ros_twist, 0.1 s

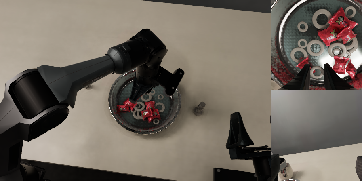R 180 -257 249, 98 20 4, 20 -93 -31, 100. L 304 -9 84, 4 1 -100, -93 37 -4, 18. Camera -13 -19 741, 42 6 -91, 13 -99 0

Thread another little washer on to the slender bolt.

right_twist: {linear: {x: 0.000, y: 0.000, z: 0.000}, angular: {x: 0.00, y: 0.00, z: 0.00}}
right_gripper: {position: 0.100}
left_twist: {linear: {x: -0.007, y: 0.138, z: 0.017}, angular: {x: 0.17, y: 0.00, z: -0.13}}
left_gripper: {position: 0.012}
